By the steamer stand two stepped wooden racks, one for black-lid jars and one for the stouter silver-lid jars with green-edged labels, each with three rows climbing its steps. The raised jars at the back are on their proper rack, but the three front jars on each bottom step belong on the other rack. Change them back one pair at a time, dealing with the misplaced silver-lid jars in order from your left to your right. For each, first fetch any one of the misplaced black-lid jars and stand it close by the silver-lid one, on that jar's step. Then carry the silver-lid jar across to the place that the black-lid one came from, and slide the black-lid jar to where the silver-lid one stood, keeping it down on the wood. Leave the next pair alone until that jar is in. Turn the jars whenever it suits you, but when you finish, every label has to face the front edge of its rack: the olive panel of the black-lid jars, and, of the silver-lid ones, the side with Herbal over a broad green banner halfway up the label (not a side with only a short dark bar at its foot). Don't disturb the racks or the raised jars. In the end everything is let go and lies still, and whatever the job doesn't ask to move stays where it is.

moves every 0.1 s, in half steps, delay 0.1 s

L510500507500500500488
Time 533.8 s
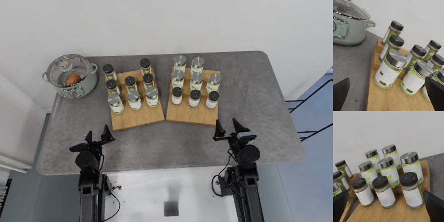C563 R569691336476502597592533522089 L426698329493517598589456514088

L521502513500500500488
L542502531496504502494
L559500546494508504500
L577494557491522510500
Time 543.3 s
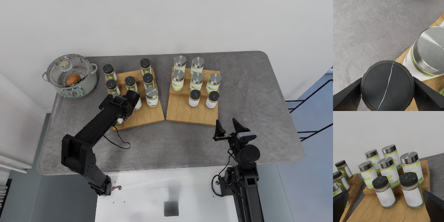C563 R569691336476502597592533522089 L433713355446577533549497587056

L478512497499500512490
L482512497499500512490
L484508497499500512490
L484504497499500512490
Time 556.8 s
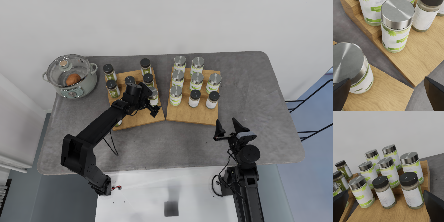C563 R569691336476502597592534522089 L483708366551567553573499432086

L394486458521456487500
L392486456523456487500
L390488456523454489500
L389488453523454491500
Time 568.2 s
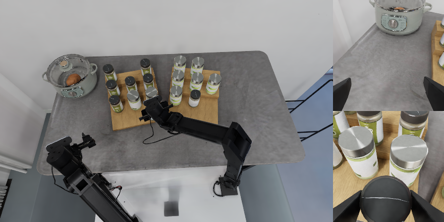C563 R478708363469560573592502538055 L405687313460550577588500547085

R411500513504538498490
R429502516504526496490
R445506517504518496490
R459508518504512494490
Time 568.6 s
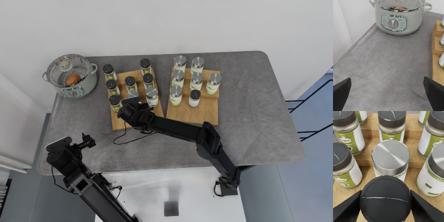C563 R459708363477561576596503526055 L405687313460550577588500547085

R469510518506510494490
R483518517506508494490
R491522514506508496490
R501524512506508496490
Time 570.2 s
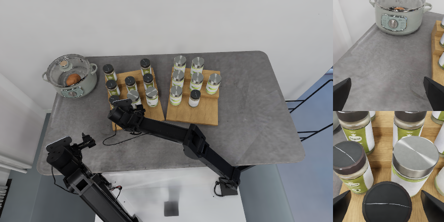C563 R453714365481559578597501523083 L405687313459550577588500547085

R506508504
R502504502
hold
hold
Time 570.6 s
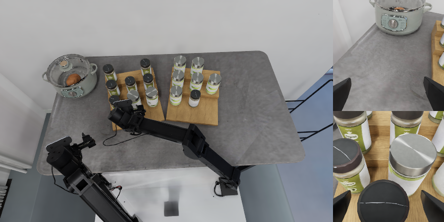C563 R453715365482559579598500522083 L405687313459550577588500547085

hold
R500490500
R498480500
R502462496
R508450492500498498500
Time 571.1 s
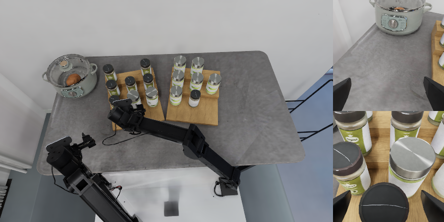C563 R453712365482559579598501522083 L405687313459550577588500547085

R520454497496494498500
R526454502496490500500
R531468522494484498500
R534482542492482498500
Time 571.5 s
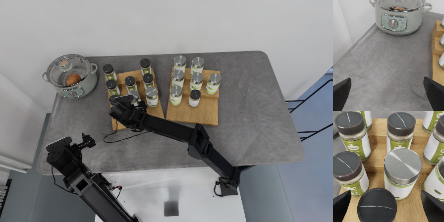C563 R458705366479561577597500526083 L405687313459550577588500547085

R527490550492482498500
R519490547494484498500
R508492531496486498500
R499492516498490500500
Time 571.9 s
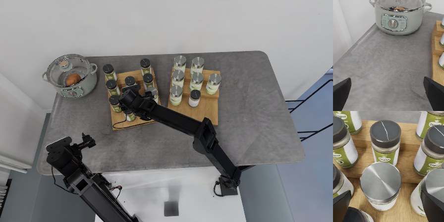C563 R464704376476564573595500532083 L405687313459550577588500547085

R496496504500494500500
R494498500
R494496498
R496496498
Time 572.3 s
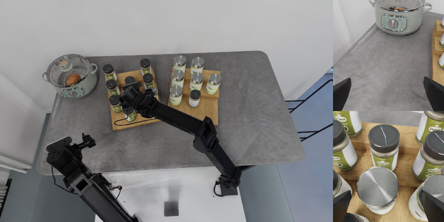C563 R464704377475564572594500533083 L405687313459550577588500547085

R496496498
R494496498
R496496498
R496496498
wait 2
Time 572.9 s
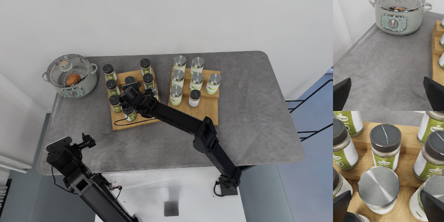C563 R463704377474564572594500534083 L405687313459550577588500547085

hold
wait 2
R493504510
R485506521
R478526529
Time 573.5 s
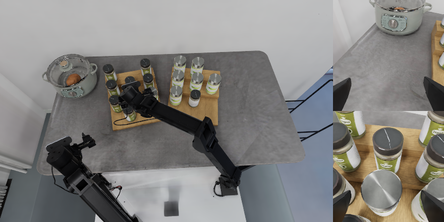C563 R461703378472563573594501535083 L405687313459550577588500547085

R478544533
R487554523
R495554512
R500540506
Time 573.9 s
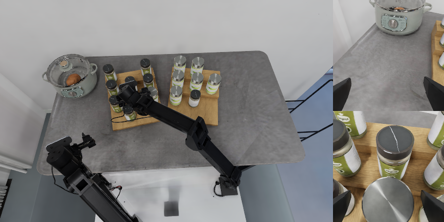C563 R458711383474564572594500534083 L405687313459550577588500547085

R500534504
R500520502
R500506502
R502504502500498500460
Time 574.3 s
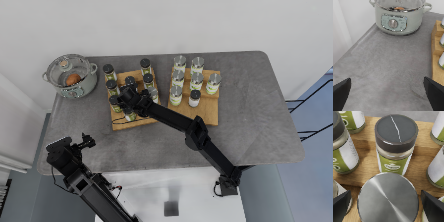C563 R458714383473564572594500534083 L405687313459550577588500547085

R502502502498500500460
R502500500498500500460
R502498500500500500460
R504488502500500500460
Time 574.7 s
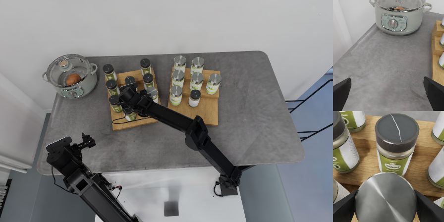C563 R458714383473565571594500535065 L405687313459550577588500547085

R504476502500502500460
R504470502
R502468504
R504484504
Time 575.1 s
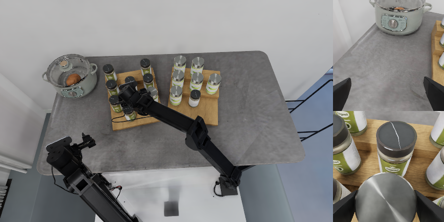C563 R458710383473565571593500536065 L405687313459550577588500547085

R504494504
R504496504
R502494504
R502494506
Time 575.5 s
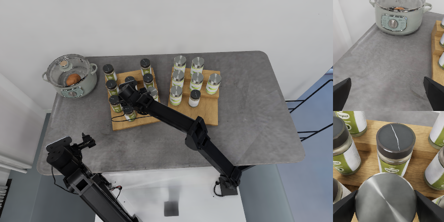C563 R458710382473566571593500536065 L405687313459550577588500547085

R502494506
R502494504
R502496504
R500496504
hold
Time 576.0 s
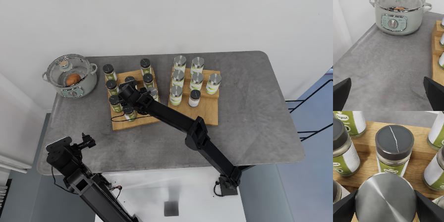C563 R458709383474565571594500535065 L405687313459550577588500547085

hold
hold
hold
R510500493
R521500487
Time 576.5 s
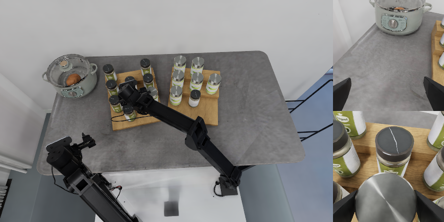C563 R458709383474565572594500535065 L405687313459550577588500547085

R540492468500496500490
R551482455502494504490
R555480443502488504490
R552484435502482504490
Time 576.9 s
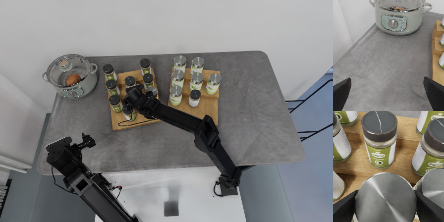C563 R469709375473565571593499536065 L405687313459550577588500547085

R566492432502478502490
R580494437502476502490
R595492453502474502490
R604490470502474502490
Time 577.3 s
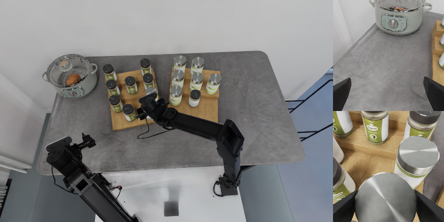C563 R485709363464565566587500548065 L405687313459550577588500547085

R609492482502474502490
R609494486502472502490
R609496492502470502490
R608494496502470500490
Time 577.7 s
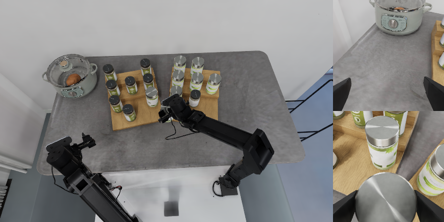C563 R506708361456565562582500558065 L405687313459550577588500547085

R604494496502470500490
R605498494500468500490
R605502494500466500490
R604502496500466500490
